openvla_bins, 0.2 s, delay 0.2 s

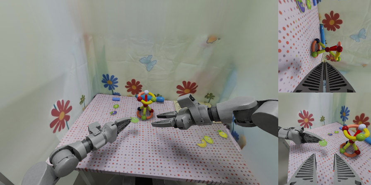R 91 141 572, -74 25 62, 51 -40 76, 59. L -57 158 646, 64 -25 73, 10 -91 -40, 3. Base. Camera 587, 0 -84 -54

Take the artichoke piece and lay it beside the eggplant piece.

134 124 123 129 128 128 128 110 126 137 123 115 124 0 128 128 128
